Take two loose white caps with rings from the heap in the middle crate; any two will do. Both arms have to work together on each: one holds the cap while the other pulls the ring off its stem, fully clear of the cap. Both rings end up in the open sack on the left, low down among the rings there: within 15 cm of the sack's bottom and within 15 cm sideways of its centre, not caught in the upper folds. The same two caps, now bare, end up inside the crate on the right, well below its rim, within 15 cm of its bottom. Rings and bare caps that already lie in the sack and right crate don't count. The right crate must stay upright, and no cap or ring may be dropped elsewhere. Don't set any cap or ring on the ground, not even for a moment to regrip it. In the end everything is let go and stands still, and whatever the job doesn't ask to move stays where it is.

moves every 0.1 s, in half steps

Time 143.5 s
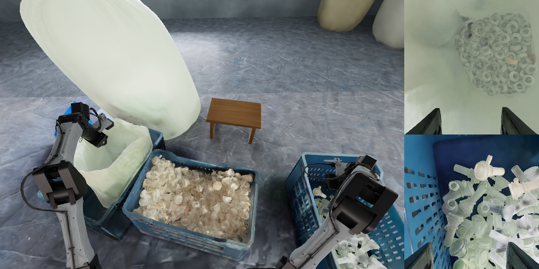C548 R648710353513594533597494478057 L375680400492591541583529452048

R501480506 L500510500
R501480506 L500510500
R501480506 L500508500
R501480506 L500508500
R501480506 L500508500
R501480506 L500508502
R501480506 L500508502
R501480506 L500508502
R501482506 L500510502
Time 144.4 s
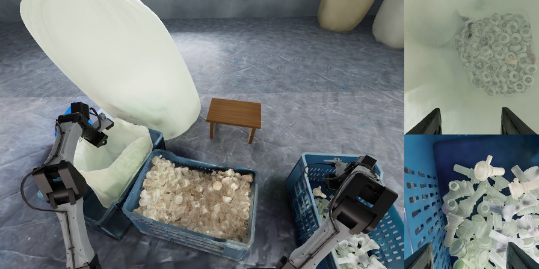C548 R648710353513594533597494478057 L375680400492591541583529452048

R502482504 L500512500
R504482504 L500512500
R504482504 L500512500
R504480504 L500512500
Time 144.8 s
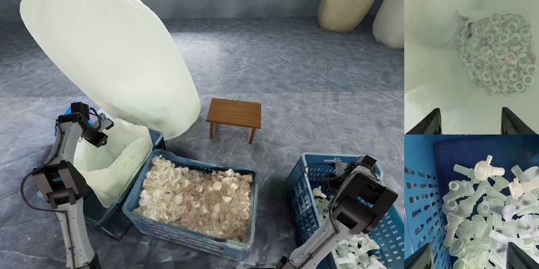C548 R648710353513594533597494478057 L375680400492591541583529452048

done
